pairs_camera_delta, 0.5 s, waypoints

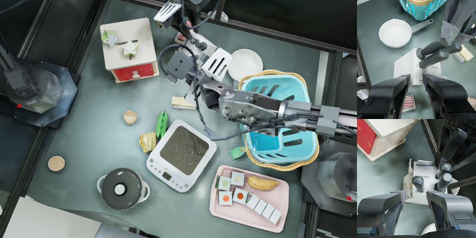R 52 -152 633, -24 -56 79, 53 -76 -38, 29. L 41 -248 657, 45 54 71, -66 74 -14, 20. Camera 719, 1 -23 -97

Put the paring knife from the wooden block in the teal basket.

R: position x=-6 y=-20 z=+25 rotation rx=+0.2 ry=+0.3 rz=+1.3 grip=-2 | L: position x=-4 y=+2 z=+7 rotation rx=-0.1 ry=-0.8 rz=+0.3 grip=-1
